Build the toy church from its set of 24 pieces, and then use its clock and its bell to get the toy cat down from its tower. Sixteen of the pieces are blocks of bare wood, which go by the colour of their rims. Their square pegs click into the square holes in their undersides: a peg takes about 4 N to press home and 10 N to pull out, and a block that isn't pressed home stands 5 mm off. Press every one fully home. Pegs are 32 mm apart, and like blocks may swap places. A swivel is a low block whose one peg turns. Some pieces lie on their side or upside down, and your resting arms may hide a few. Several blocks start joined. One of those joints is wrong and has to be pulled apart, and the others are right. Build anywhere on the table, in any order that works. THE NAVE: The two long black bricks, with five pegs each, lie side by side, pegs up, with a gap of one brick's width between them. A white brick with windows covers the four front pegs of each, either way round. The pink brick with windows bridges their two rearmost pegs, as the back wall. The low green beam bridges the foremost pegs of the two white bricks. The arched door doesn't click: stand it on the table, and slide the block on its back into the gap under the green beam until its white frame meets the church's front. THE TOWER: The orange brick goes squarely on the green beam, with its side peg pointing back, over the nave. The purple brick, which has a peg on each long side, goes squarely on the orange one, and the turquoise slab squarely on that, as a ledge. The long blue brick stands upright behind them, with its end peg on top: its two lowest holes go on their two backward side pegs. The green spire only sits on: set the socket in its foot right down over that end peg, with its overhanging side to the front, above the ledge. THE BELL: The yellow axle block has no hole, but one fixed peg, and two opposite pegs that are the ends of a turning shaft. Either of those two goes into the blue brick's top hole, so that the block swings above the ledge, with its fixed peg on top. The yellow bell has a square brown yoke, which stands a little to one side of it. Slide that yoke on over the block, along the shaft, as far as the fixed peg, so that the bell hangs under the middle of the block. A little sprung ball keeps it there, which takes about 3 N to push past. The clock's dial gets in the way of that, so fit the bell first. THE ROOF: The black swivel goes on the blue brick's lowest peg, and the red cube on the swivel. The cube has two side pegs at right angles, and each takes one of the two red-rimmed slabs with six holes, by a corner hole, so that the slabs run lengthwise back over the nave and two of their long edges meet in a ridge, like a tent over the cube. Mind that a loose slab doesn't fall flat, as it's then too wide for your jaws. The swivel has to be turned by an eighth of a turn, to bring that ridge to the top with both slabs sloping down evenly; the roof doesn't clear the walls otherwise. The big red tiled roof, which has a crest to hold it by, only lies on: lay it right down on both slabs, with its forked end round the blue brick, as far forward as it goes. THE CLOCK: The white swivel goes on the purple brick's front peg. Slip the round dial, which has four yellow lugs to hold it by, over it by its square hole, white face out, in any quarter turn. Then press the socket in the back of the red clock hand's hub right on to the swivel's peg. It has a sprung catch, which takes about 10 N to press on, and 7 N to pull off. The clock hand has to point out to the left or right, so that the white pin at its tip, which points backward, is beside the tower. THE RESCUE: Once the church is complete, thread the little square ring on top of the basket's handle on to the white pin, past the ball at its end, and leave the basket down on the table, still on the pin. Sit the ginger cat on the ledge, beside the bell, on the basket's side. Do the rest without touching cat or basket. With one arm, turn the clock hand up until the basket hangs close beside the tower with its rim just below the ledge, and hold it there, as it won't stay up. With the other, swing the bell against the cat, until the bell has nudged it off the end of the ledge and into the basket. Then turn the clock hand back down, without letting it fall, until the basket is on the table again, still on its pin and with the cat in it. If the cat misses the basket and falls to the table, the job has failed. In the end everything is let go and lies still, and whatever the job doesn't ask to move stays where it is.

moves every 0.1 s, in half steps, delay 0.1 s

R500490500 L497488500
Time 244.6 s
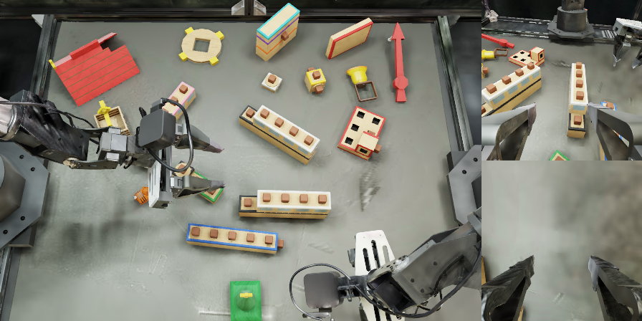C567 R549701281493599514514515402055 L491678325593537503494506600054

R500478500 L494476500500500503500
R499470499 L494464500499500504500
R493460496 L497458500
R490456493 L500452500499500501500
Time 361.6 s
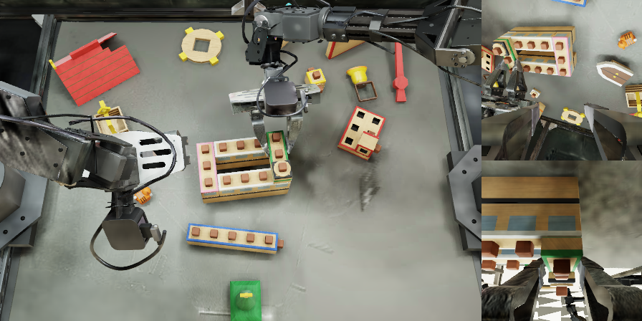C567 R515692336510571430599500514031 L473659322527588539595470500047

R498530510 L551522458510512521500
R498532510 L546522461510510521500
R497532511 L553522462508508520500
R497532511 L563520467507506518500
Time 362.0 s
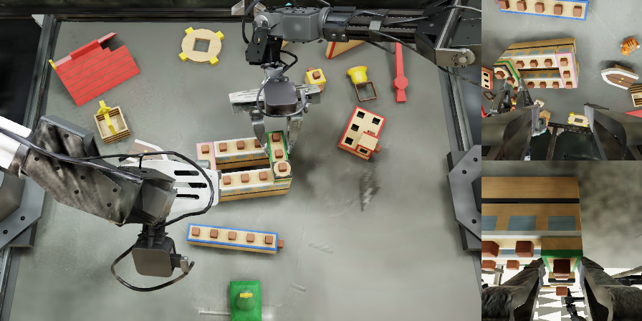C567 R515692336510571430599500514031 L481664316518589542598483493047

R497530511 L568520467507504518500
R497532511 L574514481505498514500
R497532511 L579508492504492510500
R497532511 L579504501503490509500
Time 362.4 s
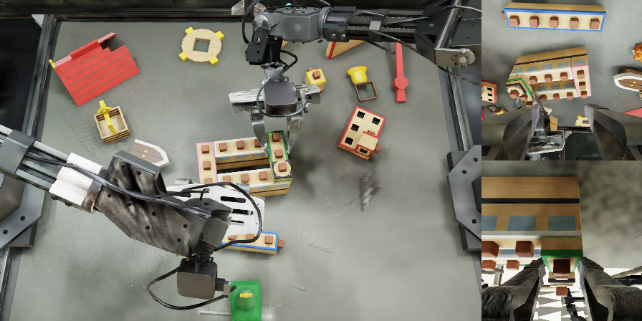C567 R515692336510571430599500514031 L493669311509588546600495492047

R497532511 L578502522500486506500
R497530511 L577500533499482501500
R498532510 L573498540497480500500
R497532511 L563504545497480500500
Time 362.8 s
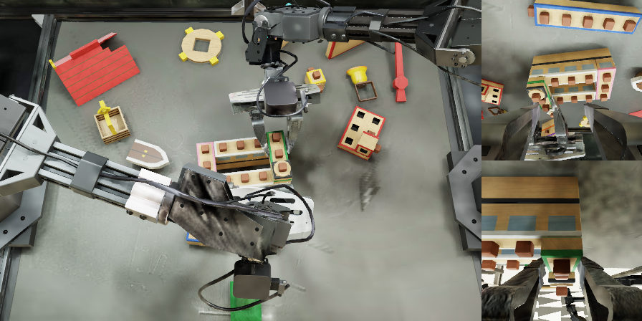C567 R515692336510571430599500514031 L506672313501588547600499500047

R498532510 L552508544497482500500
R497532511 L543506542496486499500
R497530511 L528496526497492497500
R498532510 L515498521
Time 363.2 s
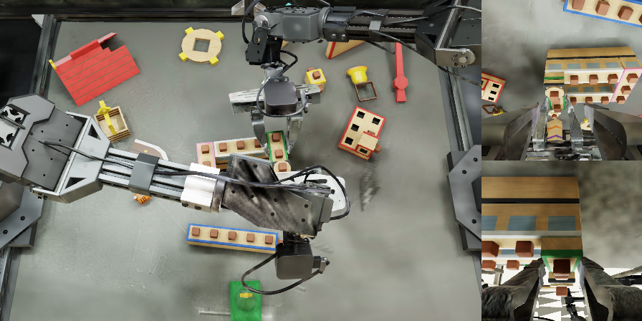C567 R515692336510571430599500514031 L515676320495588546599500511047

R497532511 L508502517
R497530511 L507506518500498497500
R496532510 L503506520
R498532510 L501502518
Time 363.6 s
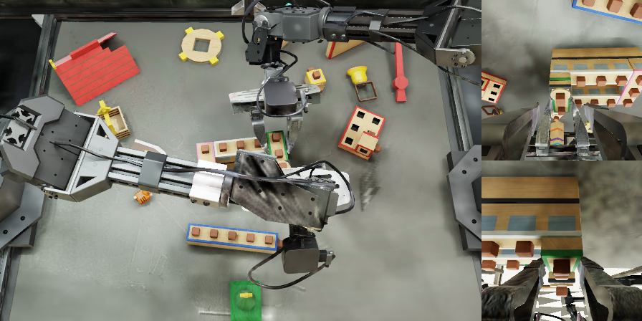C567 R515692336510571430599500514031 L517678322495589546599500511047

R497530511 L501502516
R498532510 L500502514
R497530511 L500502514
R498530510 L498502516
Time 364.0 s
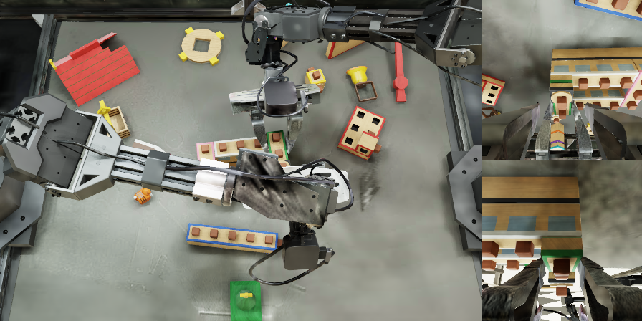C567 R515692336510571430599500514031 L517681323494589546599500511047

R496532510 L498498513
R498532510 L498490510
R496532510 L499486507
R497530511 L499484507
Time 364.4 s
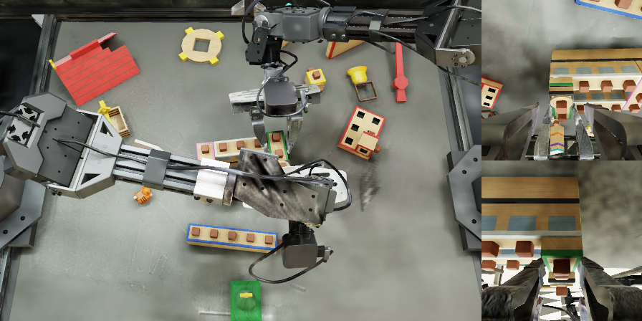C567 R515692336510571430599500514031 L517683324494589546599501511047

R497530511 L500484508
R498532510 L500482508
R497530511 L500482506
R496532510 L500482503
R497532511 L499486501
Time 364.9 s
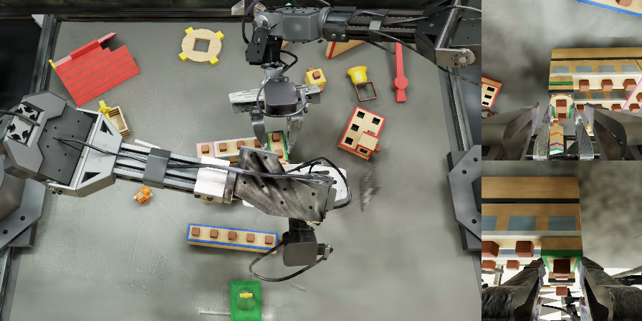C567 R515692336510571430599500514031 L517682325494589546599501512047

R497532511 L501490501
R497530511 L501496501
R497532511
R497532511
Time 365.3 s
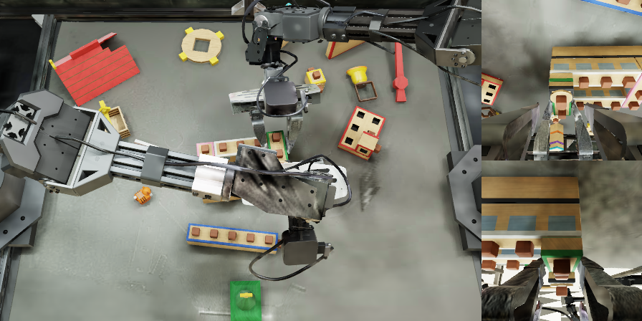C567 R515692336510571430599500514031 L517681325495589546599500512047

R498532510
R498532510
R497532511
R497532511 L500506503
R498532510 L501514507
R497532511 L498520510
R497530511 L497524511
R497532511 L496522510
R498532510 L496520510
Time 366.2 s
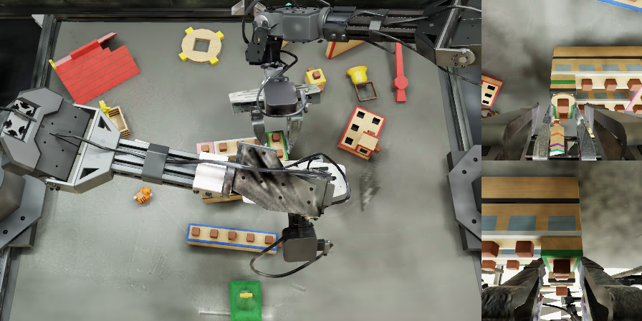C567 R515692336510571430599500514031 L517684326495589546599499512047

R500532511 L497522508
R498530510 L497520508
R497532511 L494518506
R497532511 L496516507
